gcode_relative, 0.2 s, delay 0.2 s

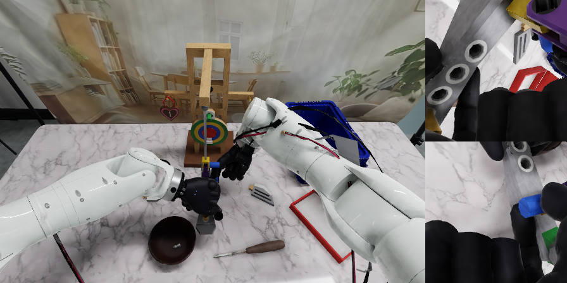R 476 -19 124, -49 84 -24, -13 20 97, 13, tips -11 -145 194, 0 -156 182, -30 -138 94, -13 -137 83, 2 -129 80. L 405 2 91, 21 1 -98, 1 -100 -1, 27, tips -33 148 186, -22 173 181, -29 139 86, -18 136 76, 1 131 70. Camera 84 -15 708, 68 0 -73, 0 -100 0

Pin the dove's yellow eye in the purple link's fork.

T1 G91 G1 X0.4 Y-1.9 Z0.1 A0.3 B0.0 C0.0 S17.7
T1 M100 (thumb) -0.8 1.1 0.4
T1 M100 (index) -1.7 -4.3 3.3
T2 G91 G1 X-0.4 Y-0.3 Z0.3 A0.0 B0.0 C0.0 S0.0
